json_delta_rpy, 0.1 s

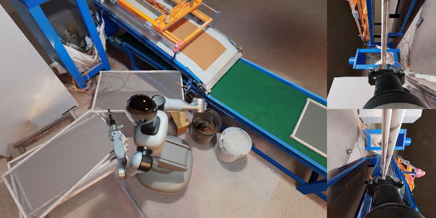R -162 -711 518, 73 -69 0, -1 0 100, 19. L 503 -299 522, 53 -85 -1, 0 1 -100, 27. Camera -175 440 1947, 10 -51 -85, -98 -18 0

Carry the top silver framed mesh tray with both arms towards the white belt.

{"right": {"grip": 0.00}, "left": {"position": {"x": 0.0, "y": 0.1, "z": -0.4}, "grip": 0.00}}
